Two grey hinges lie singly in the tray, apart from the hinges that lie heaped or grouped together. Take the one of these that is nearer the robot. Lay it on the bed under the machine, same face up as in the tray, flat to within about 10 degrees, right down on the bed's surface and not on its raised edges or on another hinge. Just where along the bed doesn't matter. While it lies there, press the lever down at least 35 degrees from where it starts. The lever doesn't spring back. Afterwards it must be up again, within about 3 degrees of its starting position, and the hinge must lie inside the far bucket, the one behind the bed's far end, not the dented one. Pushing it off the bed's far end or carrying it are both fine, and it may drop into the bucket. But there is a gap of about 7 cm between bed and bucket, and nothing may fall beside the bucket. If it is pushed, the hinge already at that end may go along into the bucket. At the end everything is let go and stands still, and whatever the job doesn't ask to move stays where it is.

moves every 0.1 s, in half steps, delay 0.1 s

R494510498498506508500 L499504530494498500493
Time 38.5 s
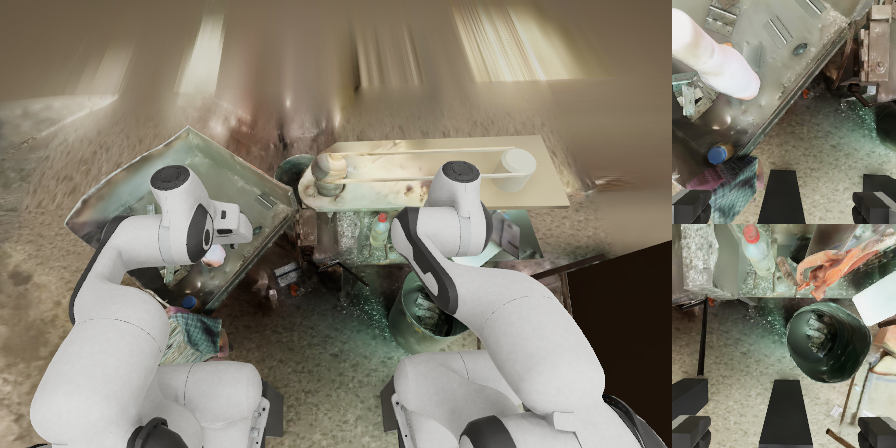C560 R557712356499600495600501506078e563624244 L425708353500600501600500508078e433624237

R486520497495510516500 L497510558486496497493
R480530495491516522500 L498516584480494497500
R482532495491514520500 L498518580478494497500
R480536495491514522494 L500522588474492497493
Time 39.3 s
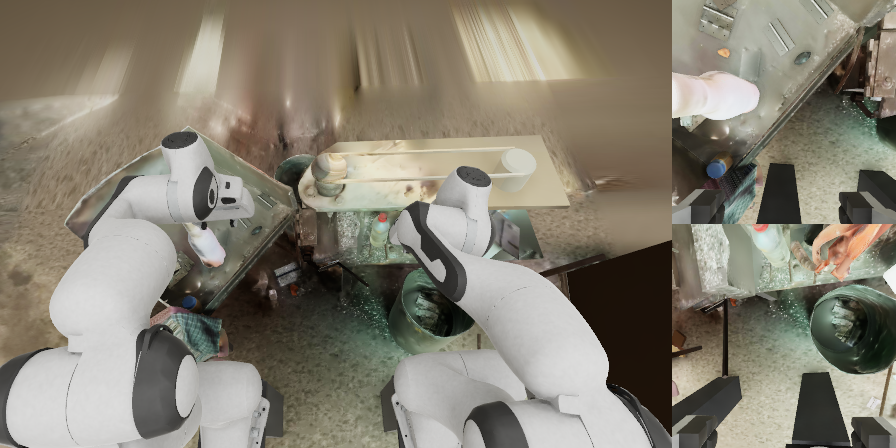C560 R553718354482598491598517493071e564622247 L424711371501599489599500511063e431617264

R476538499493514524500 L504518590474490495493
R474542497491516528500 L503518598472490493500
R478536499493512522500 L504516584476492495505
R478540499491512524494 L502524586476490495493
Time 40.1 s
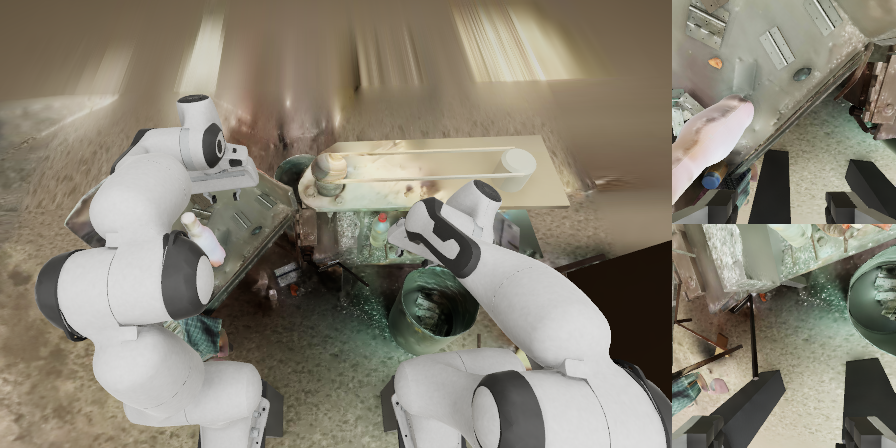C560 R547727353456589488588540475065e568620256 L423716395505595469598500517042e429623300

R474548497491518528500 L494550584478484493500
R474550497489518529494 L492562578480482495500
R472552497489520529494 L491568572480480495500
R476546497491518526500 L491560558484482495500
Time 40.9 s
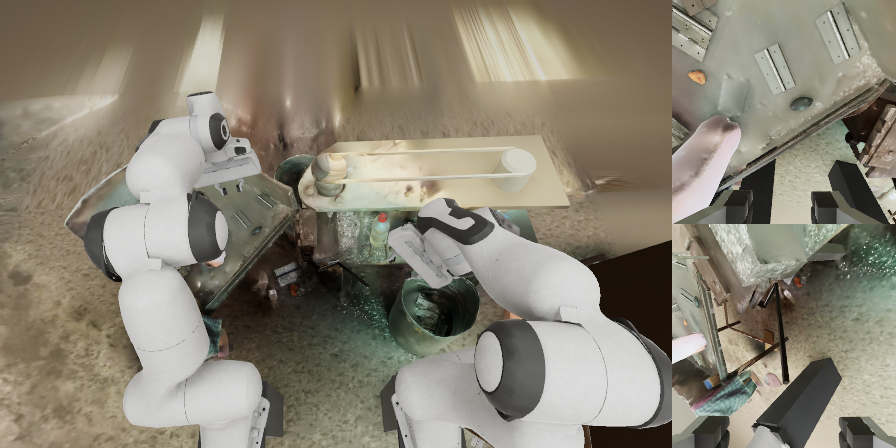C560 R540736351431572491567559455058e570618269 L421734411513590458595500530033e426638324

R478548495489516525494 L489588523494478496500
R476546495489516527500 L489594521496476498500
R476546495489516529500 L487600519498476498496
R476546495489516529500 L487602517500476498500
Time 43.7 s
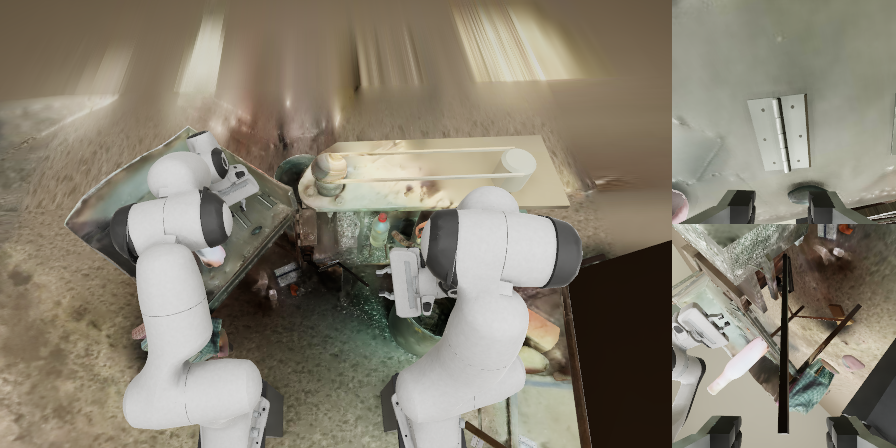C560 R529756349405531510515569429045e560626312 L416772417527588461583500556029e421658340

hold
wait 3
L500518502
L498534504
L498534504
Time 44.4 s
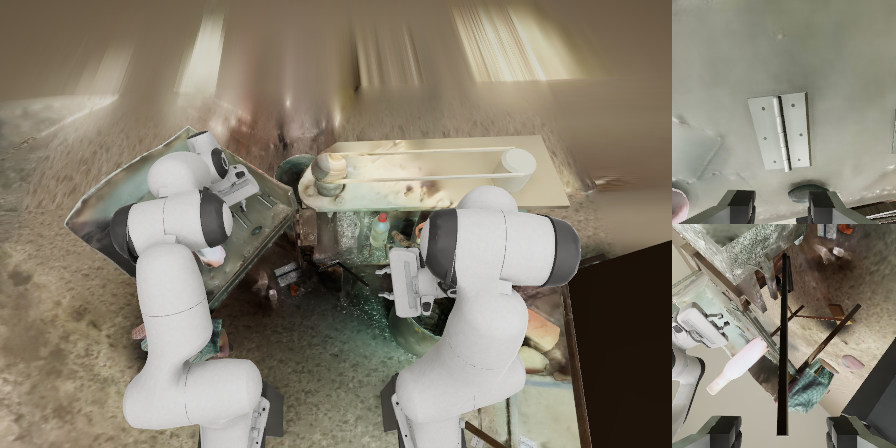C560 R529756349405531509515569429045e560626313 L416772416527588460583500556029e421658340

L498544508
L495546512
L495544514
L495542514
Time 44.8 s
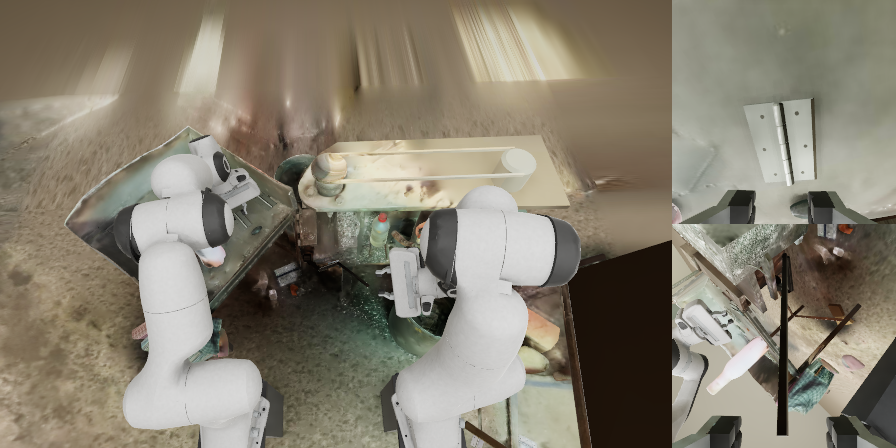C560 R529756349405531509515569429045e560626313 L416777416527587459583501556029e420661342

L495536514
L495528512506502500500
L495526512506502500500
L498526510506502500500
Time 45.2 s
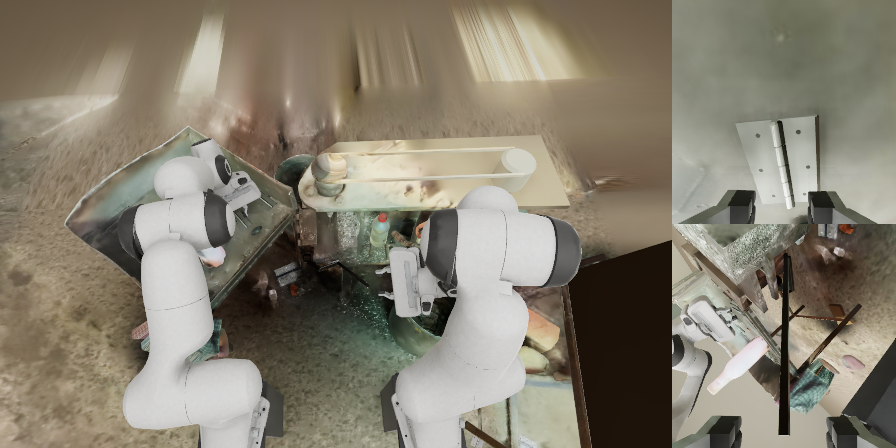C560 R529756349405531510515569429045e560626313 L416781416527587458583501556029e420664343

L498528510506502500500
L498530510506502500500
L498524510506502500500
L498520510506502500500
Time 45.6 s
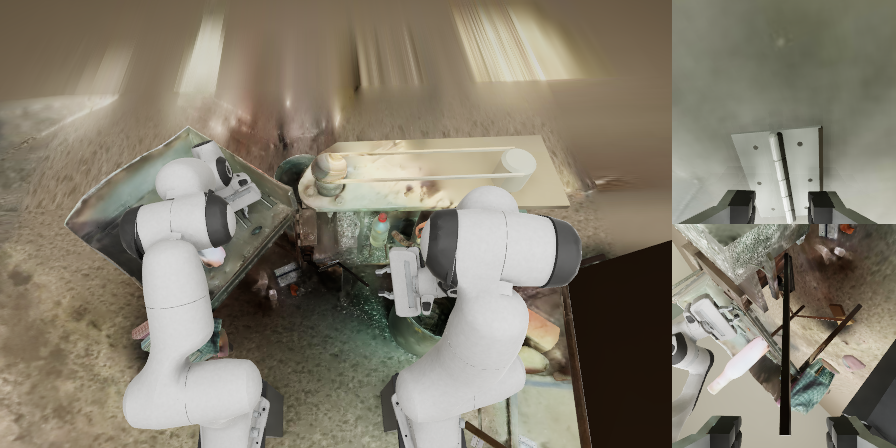C560 R529756349405531510515569429045e560626312 L416783416527587459583501556029e420665344

L498514510506502500500
L498510510506502500500
L500510510506502500500
L500510508506502500500
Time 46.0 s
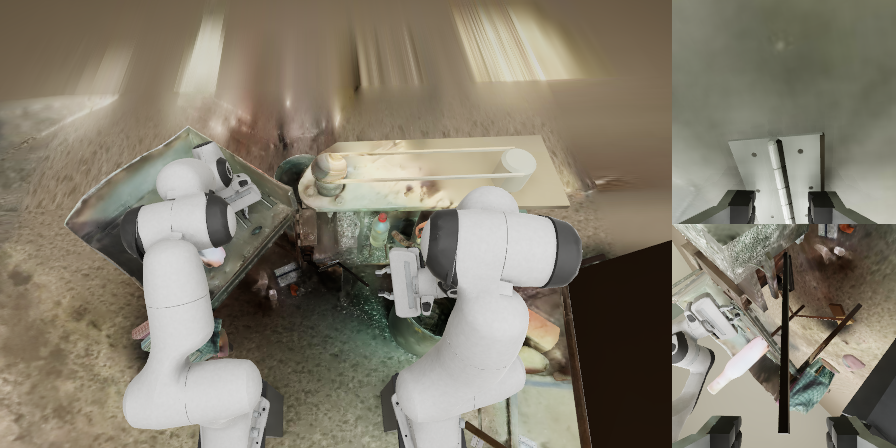C560 R529756349405530510515569429045e560626312 L415784417526587459583501556029e420666344

L500510506
L500508504
L502506502
L502506500
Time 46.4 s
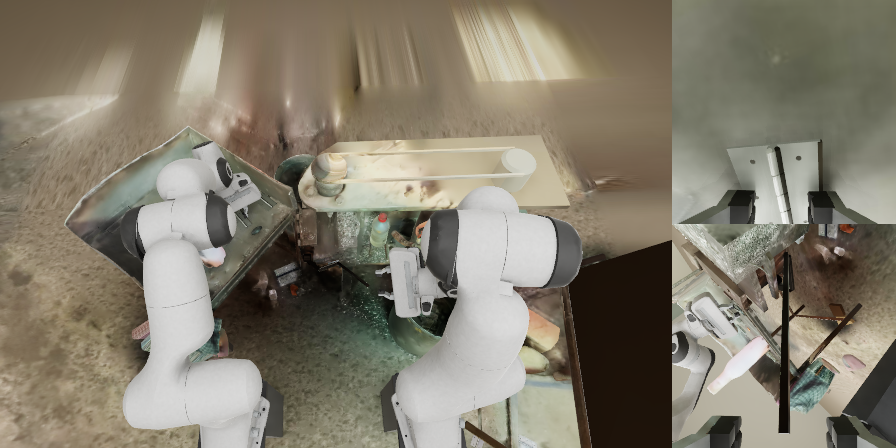C560 R529756349405531510515569429045e560625312 L415784418526588461583500555029e420666344

L502506498
L502506498
L502506498
L502506498
L502506498
L502506498
L502506498
L502504498
L502502500
L502502500500500500494
L502502500500500500494
L502502498500500500489
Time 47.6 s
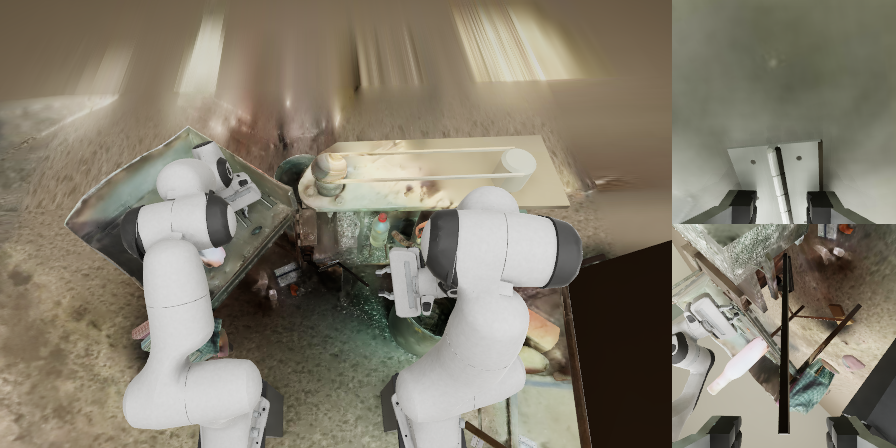C560 R529756349405531510515569429045e560625312 L415784418526588461583500555022e420666344

L500502496498500500491
L498502496498500500490
L498502496498500500495
L498502496498500500495
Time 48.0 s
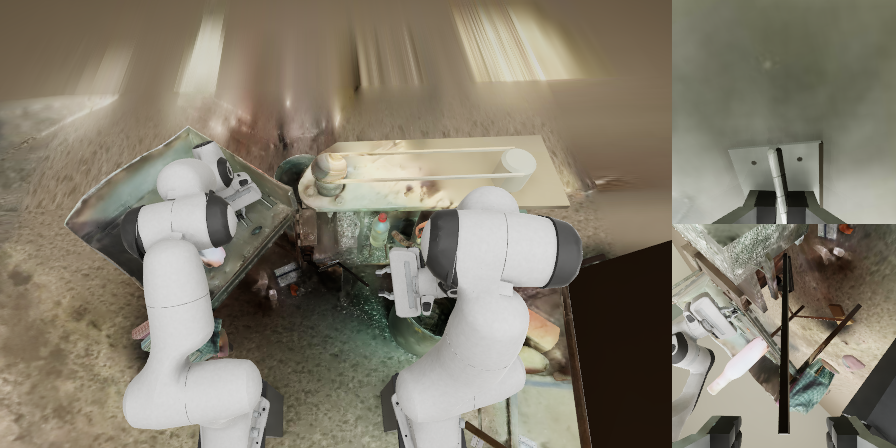C560 R529756349405531510515569429045e560625312 L415784418526588461583500555006e420666344

L498502496498500500495
L498484494498500500504
L500466494
L502440490
L505412484
L505412484
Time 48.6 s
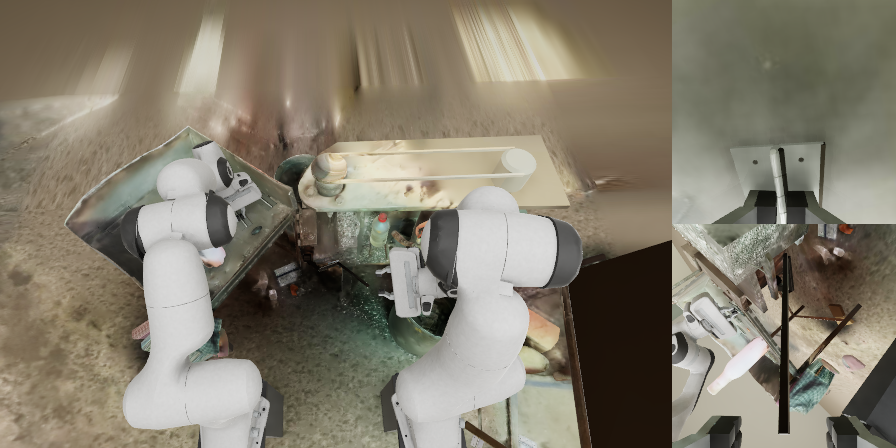C560 R529756349405531510515569429045e560625312 L416784418526588461583500555005e420666344

L505420484
L505436484
L505452484
L503464488
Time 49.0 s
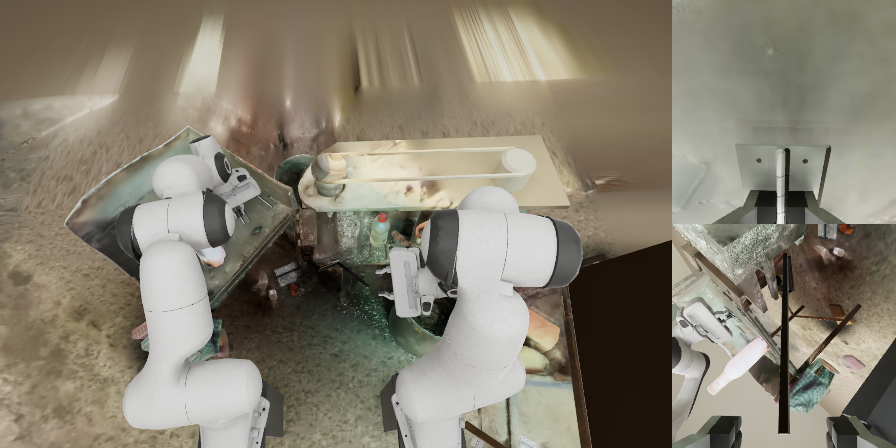C560 R529756349405531510515569429045e560625312 L416777418527588461584499555005e420661342

L500474494
L500484498
L498494500
hold
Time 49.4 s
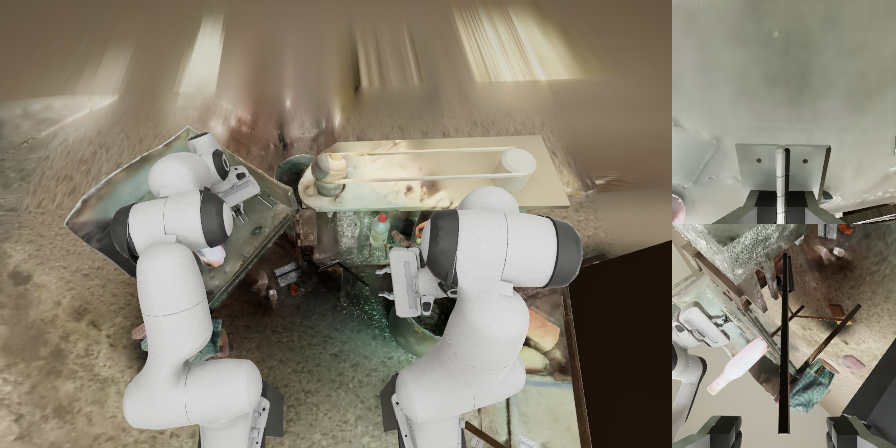C560 R529756349405531510515569429045e560625312 L416773416527588461583499555005e421658340

L498504502
L496506504
L496504504
L496504504
L496504504
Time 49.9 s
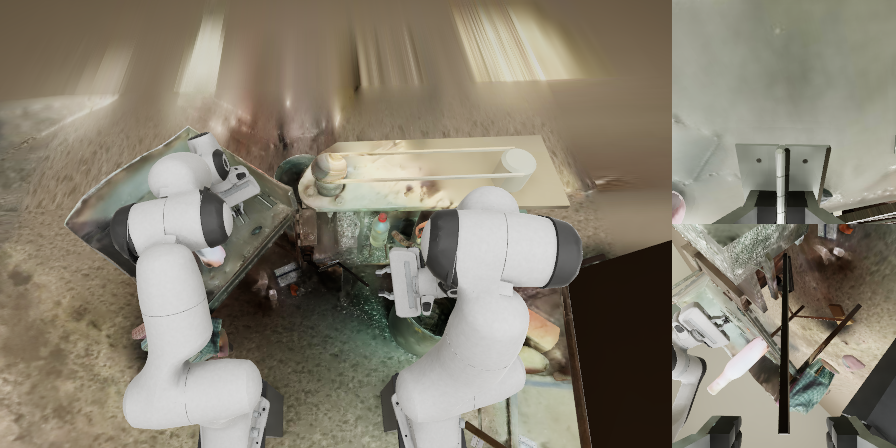C560 R529756349405531510515569429045e560625312 L417773416527588461583500555005e421658340

L498504504
L498504504
L498504506
L512484495504516500500
L525464483508532502500
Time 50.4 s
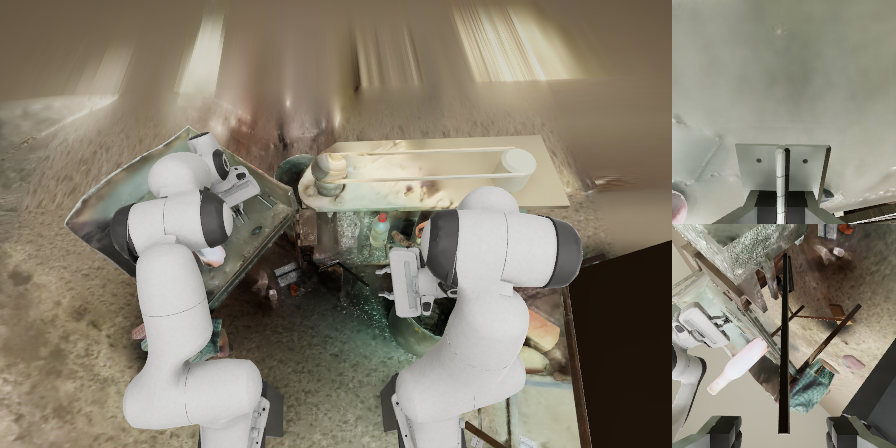C560 R529756349405531510515569429045e560625312 L416773416526588460584500555005e421657340

L537444472510546500500
L546428460512554501500
L548420452514556499500
L547418446516558499500
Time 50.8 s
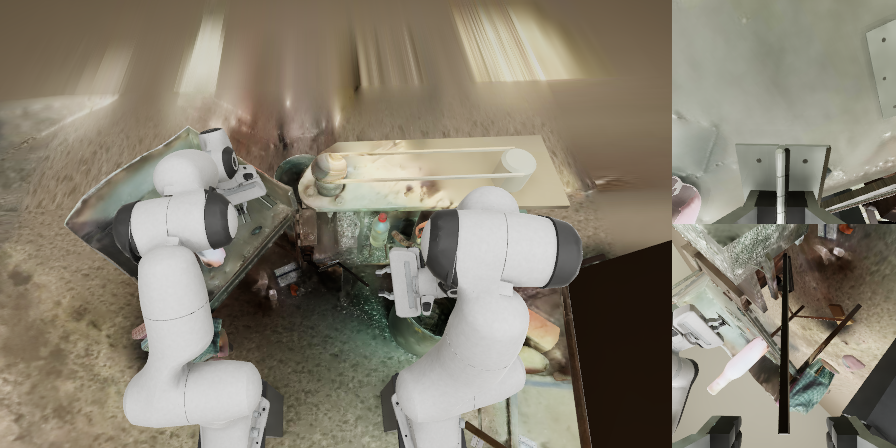C560 R529756349405531510515569429045e560625312 L421767414515590458593501537005e425653337

L547424444518556497500
L545430442518554497500
L547444440522552495500
L547454440524550495500
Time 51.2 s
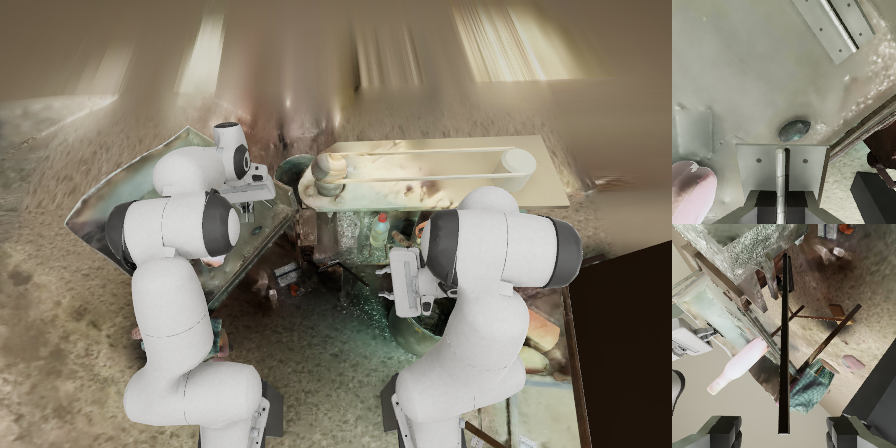C560 R529756349405531510515569429045e560625312 L428757409504592462599500511005e429643329

L549466438528544493500
L551476438532542494500
L553488438536536494500
L553496436540534492500
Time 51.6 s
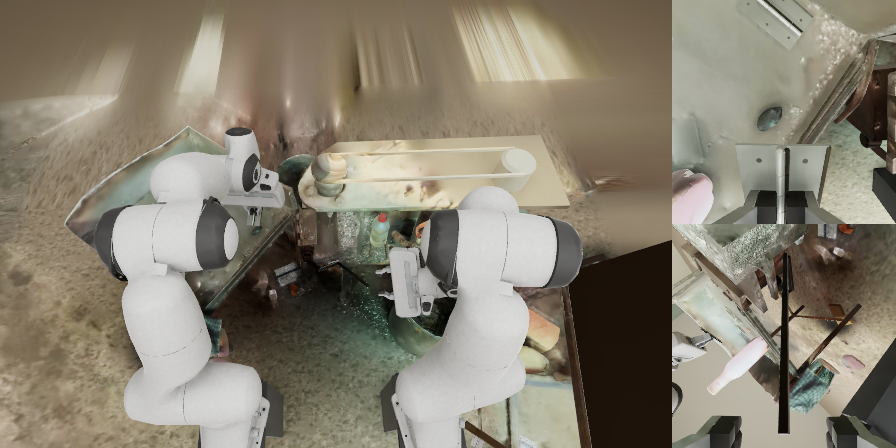C560 R529756349405531510515569429045e560625312 L435753404499597474600499490005e432634320

L555508437545528490500
L555516435549526490500
L555526435551522488500
L557530435553518487500
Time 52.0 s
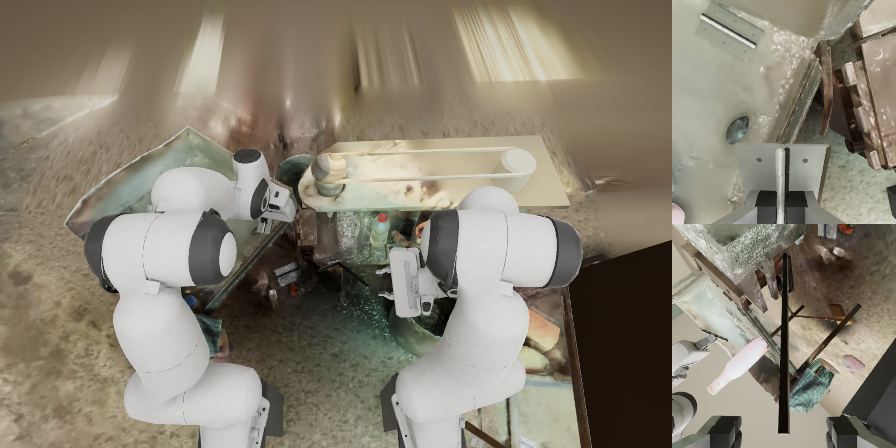C560 R529756349405531510515569429045e560625312 L444756399501600496597499477005e433629313

L563530439551514486500
L567528443547510486500
L574524452539502488500
L580522460533496490500
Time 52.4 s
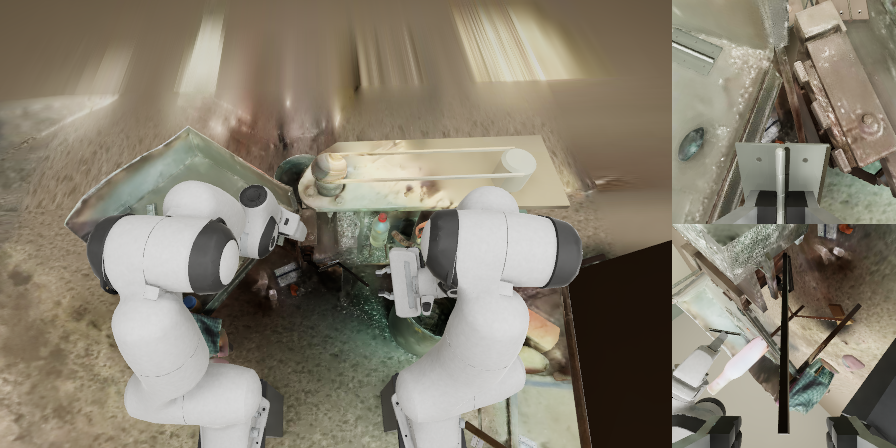C560 R529756349405531510515569429045e560625312 L455762391507598520595499469005e436628311

L565518473522494493500
L567516481518488497500
L567514487514482499500
L565512491512480499500
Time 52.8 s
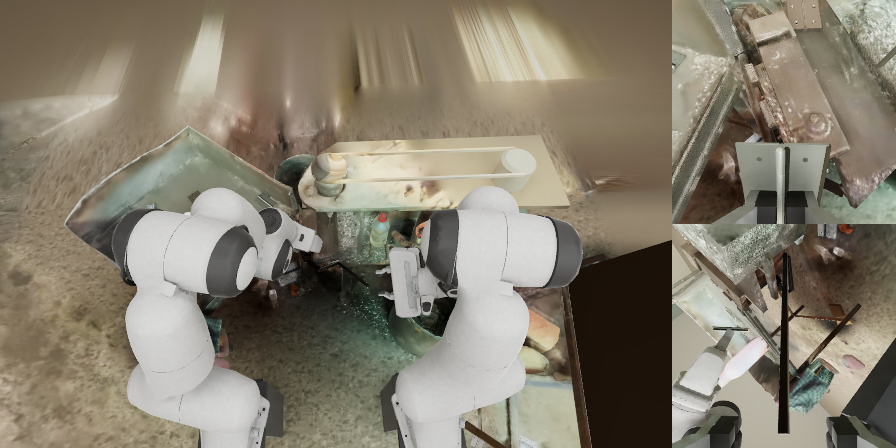C560 R529756349405531510515569429045e560625312 L467765387510595531596499471005e444630312

L574512492510478498500
L578512496508476498500
L578512502508476498500
L584516508508472500500
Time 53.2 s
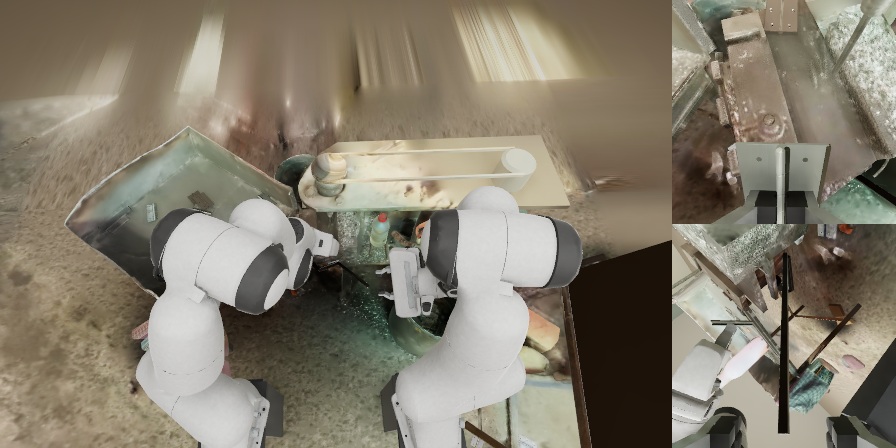C560 R529756349405531510515569429045e560625312 L479766384508593535598499479005e457632309

L584522512510470500500
L557520513508476500500
R486506501 L531530528508478500500
R472510503 L498538544510478500500
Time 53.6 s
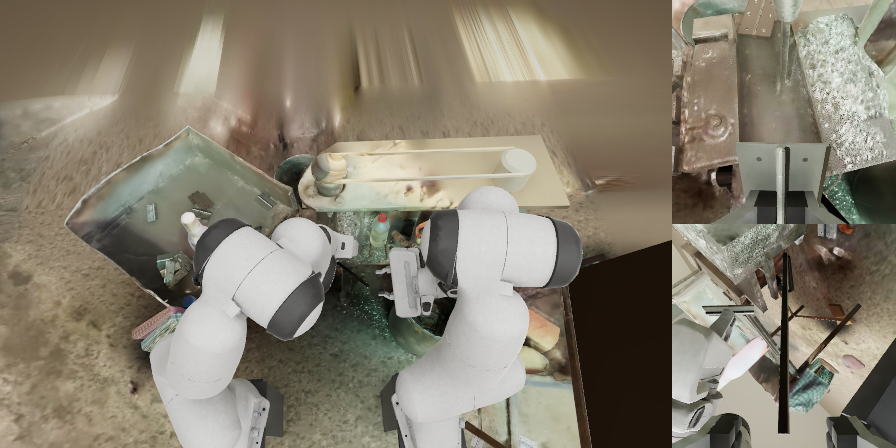C560 R529756349405531509515569429045e560625312 L492768383505592539599499490005e470636305

R458514504 L481538555510480502500
R450518508 L479536557510484502500
R448524507 L486536549508490500500
R450528508 L490534544506492500500
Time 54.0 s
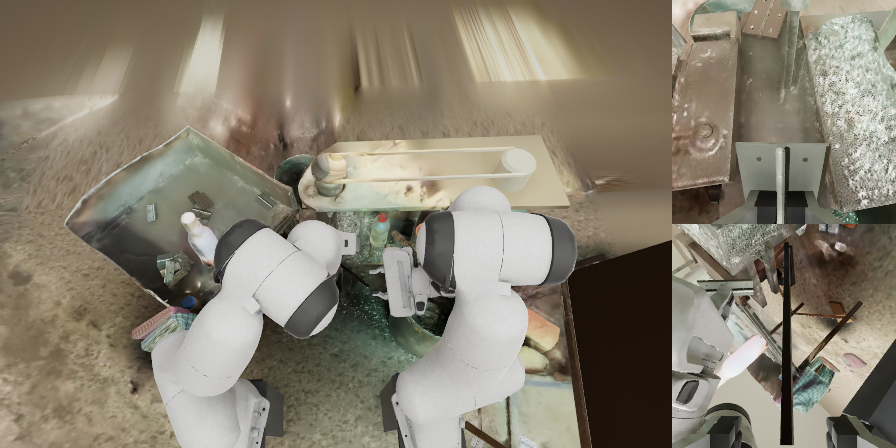C560 R523756349405531508516569429045e558626312 L492772388501591542600500497005e476642307

R466526506 L490536534504494500500
R482522507 L493540526
R494518510502502500494 L495544518
R499516512504504500494 L493548514
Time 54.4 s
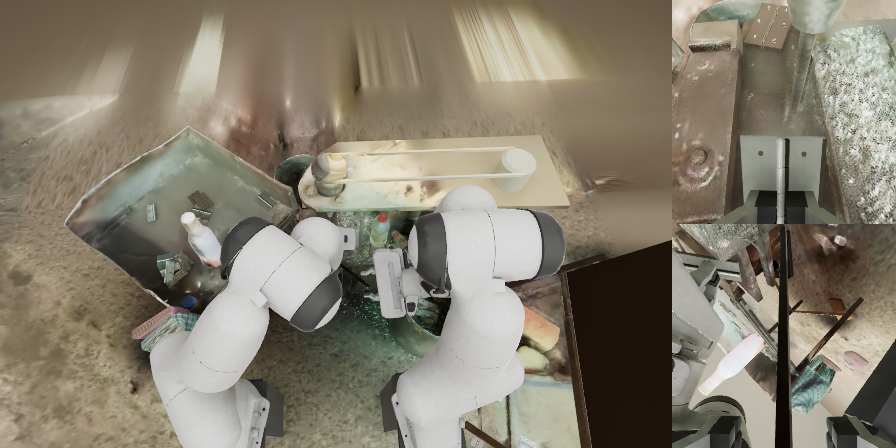C560 R518757348405531507516568429042e555626314 L492774393501590544600500498005e477645310

R499514512504504500489 L494544510
R500514510504504500489 L492538504
R500514508502502500489 L492532500
R500510504502502500491 L492526498
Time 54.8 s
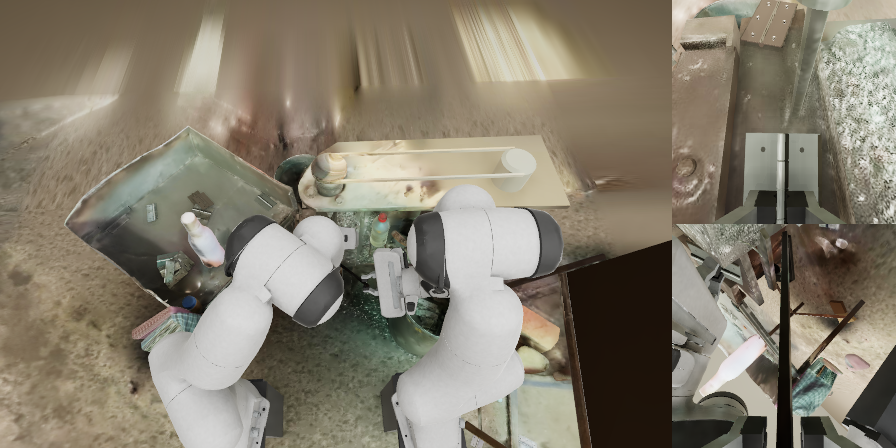C560 R518758349405531509516569429020e555627315 L492777395501590544600500499006e478647313

R498506504502500500489 L492520498
R498500502500500502494 L492514498
R500500502500500502495 L494512498498498500514
R500500502500500502495 L496510498500498500509
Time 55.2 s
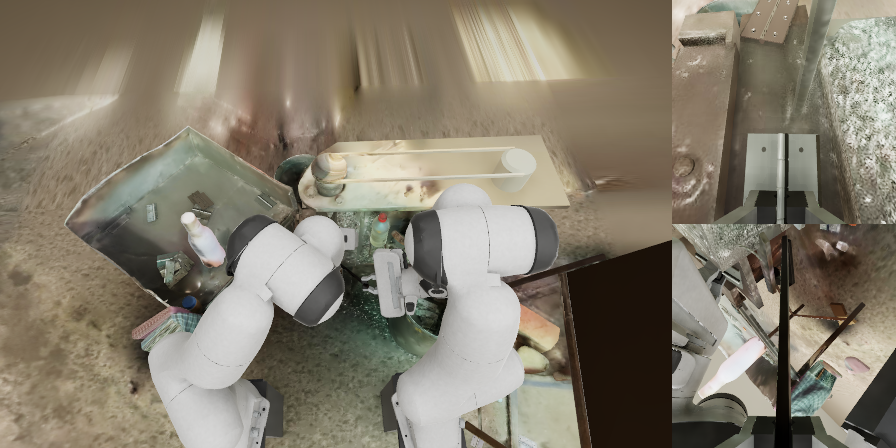C560 R518759350405531509516569430008e554628316 L492778395500590544600500499007e478648313

R500500502500500502495 L496510498500498498507
R500500502498500500504 L496504500
hold
L498498504
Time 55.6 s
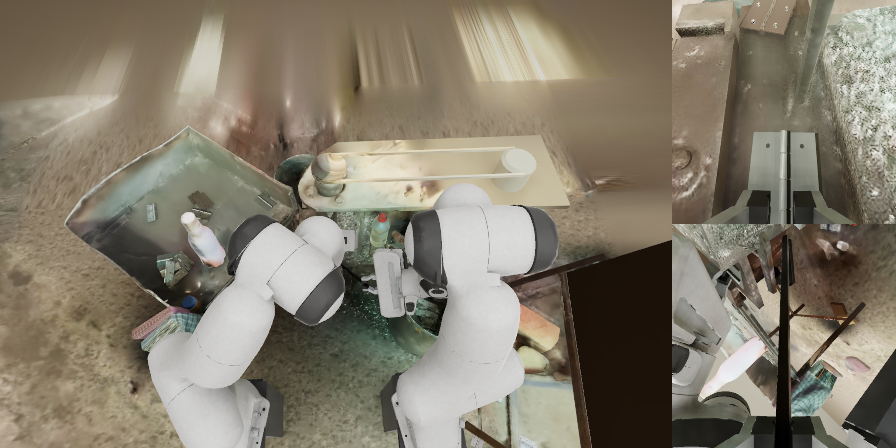C560 R518759350405531509516569430008e554628316 L491779394500590543600501499013e478649314

L498498502
hold
L500486494
L500478490
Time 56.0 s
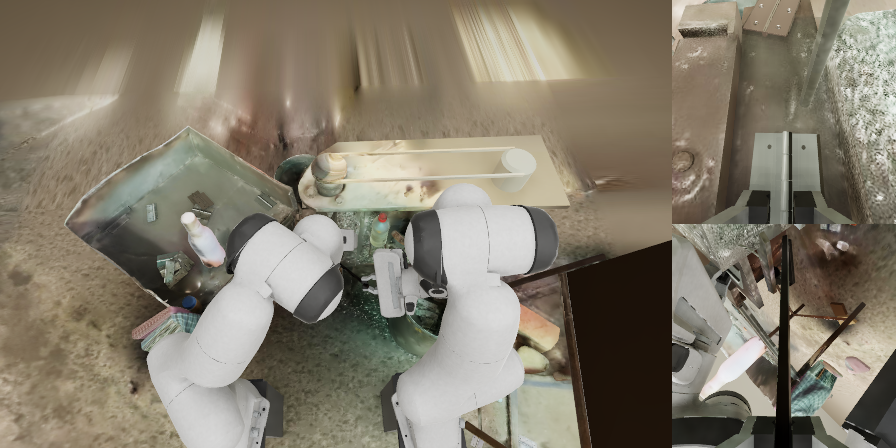C560 R518759350405531509516569430008e554628316 L491779394500590544600500500013e477648314

L501472486
L499466482500500500513
L497464478498500502513
L493464476498500502507
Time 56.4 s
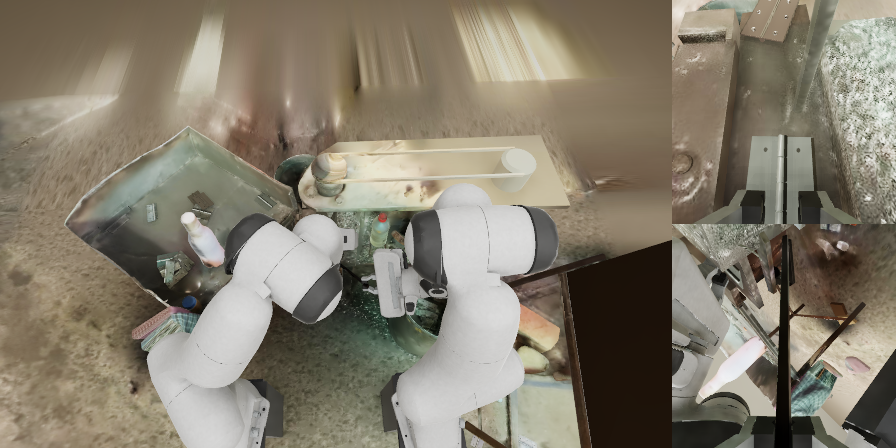C560 R518759350405531509516569430008e554628316 L492777394501589545600499499026e477647313

L493466476
L491468474
L491470476
L491474478
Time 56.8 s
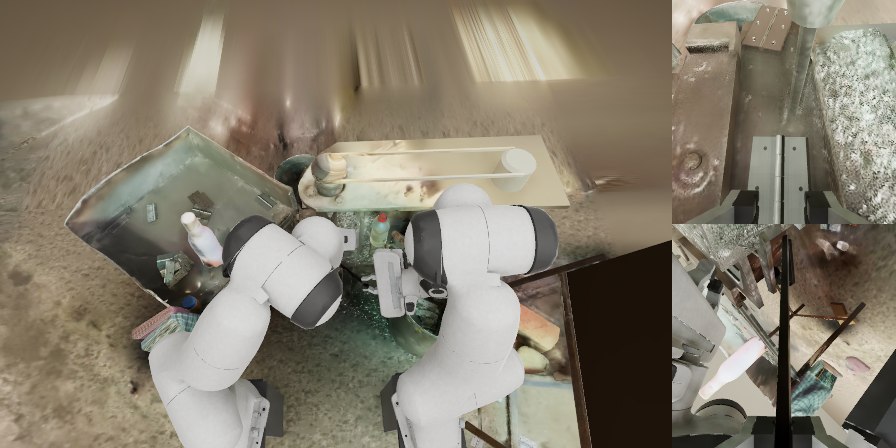C560 R518759350405531509516569430008e554628316 L492775393501589546600499498025e477646311

L491480480
L493484482494498502500
L493486484494498502500
L493488484
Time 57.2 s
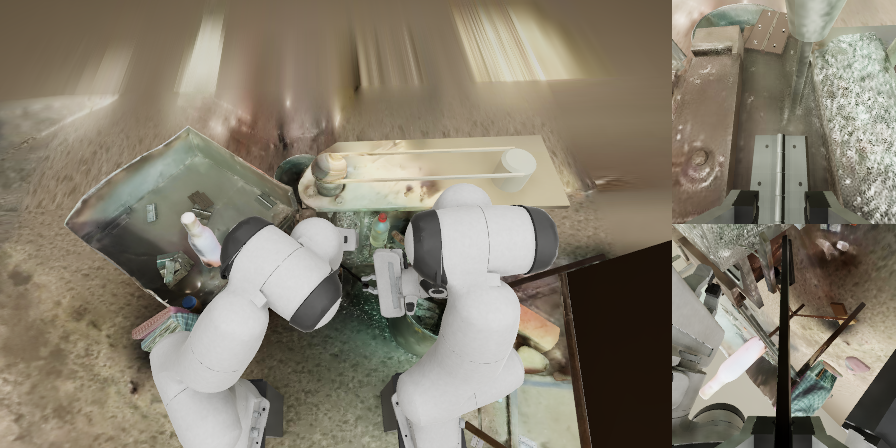C560 R518759350405531509516569430008e554628316 L492773393501589546600499498025e477644310

L493488484
L495488486
L496490490
L496494496
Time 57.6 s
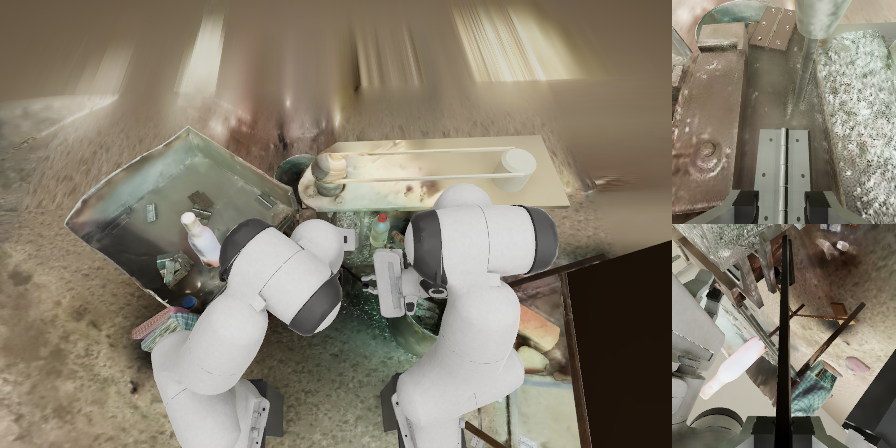C560 R518759350405531509516569430008e554628316 L491772391500590544600500500025e477643308

hold
hold
L500502504
L500502504
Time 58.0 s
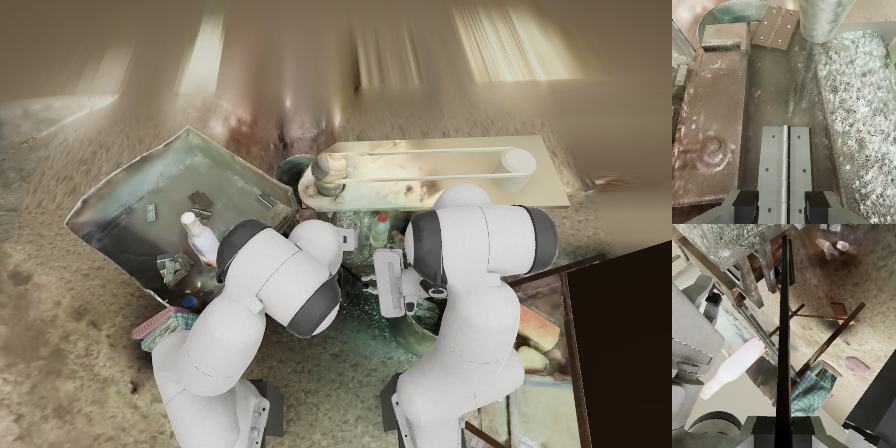C560 R518759350405531509516569430008e554628316 L491771390500590543600500500025e476642307

L502502504
L502502504
L502502504
L502502504
L502502504
L502502504
R501512474512500503500 L502502504
R503526448526498505500 L502502502
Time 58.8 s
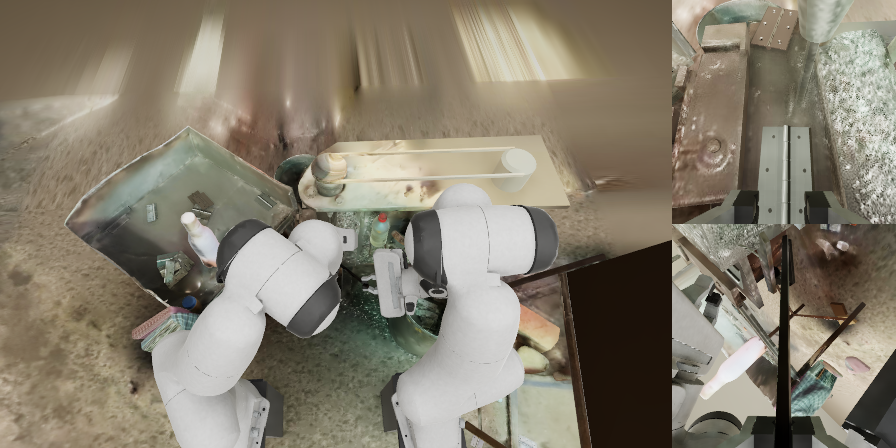C560 R518759350405531509516569430008e554628317 L491771390500590543600500499025e476642307

R503526446526498505500 L500504502
R503536432530498505500 L500504502
R503544428534496506500 L500504502
R503536442528496503500 L500504502
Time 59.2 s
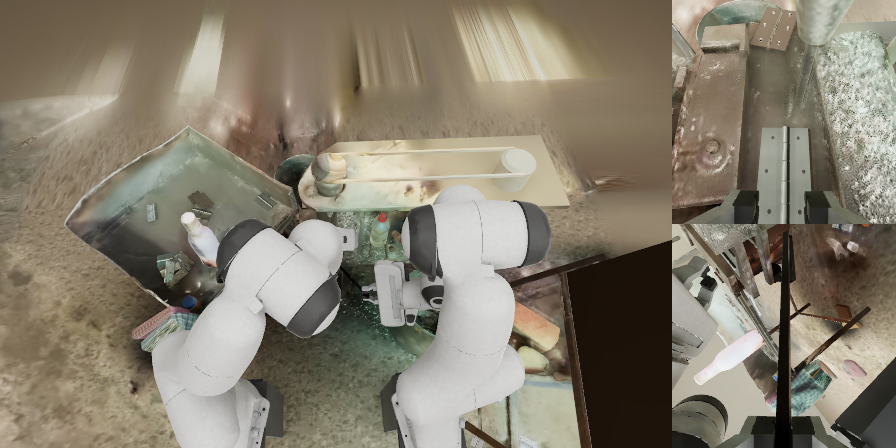C560 R518763342404527511515578440008e554631321 L491771391500590543600500499025e476642307

R503542440532496506500 L500504502
R503550436536496506500
R502542450528496505500
R503550446530496505500
